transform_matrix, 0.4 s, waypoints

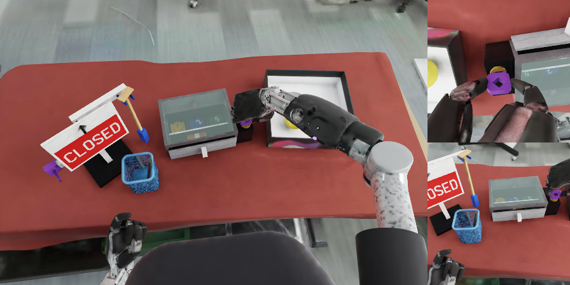R 500 -161 95, 35 3 -94, 7 100 6, 33, tips 19 11 142, 21 69 146, 4 36 88, -12 31 84, -31 31 83. L 252 155 142, 30 -46 84, 88 46 -7, 26, tips 14 19 140, 13 69 146, 15 37 84, 30 31 80, 47 27 75. Camera 98 -6 766, 46 -7 -89, -16 -99 -1
right matrix: -0.936 0.069 0.345 0.500 0.085 0.996 0.032 -0.161 -0.342 0.059 -0.938 0.095; gripper: 0.033; thumb: 0.019 0.011 0.142; index: 0.021 0.069 0.146; middle: 0.004 0.036 0.088; ring: -0.012 0.031 0.084; little: -0.031 0.031 0.083
left matrix: 0.356 0.885 0.300 0.252 -0.760 0.461 -0.458 0.155 -0.544 -0.065 0.836 0.142; gripper: 0.026; thumb: 0.014 0.019 0.140; index: 0.013 0.069 0.146; middle: 0.015 0.037 0.084; ring: 0.030 0.031 0.080; little: 0.047 0.027 0.075

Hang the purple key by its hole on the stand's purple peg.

right matrix: -0.869 0.355 0.346 0.500 0.354 0.933 -0.068 -0.160 -0.346 0.064 -0.936 0.096; gripper: 0.000; thumb: 0.019 0.010 0.142
left matrix: 0.356 0.885 0.300 0.252 -0.760 0.461 -0.459 0.155 -0.544 -0.065 0.836 0.142; gripper: 0.032; thumb: 0.014 0.020 0.140
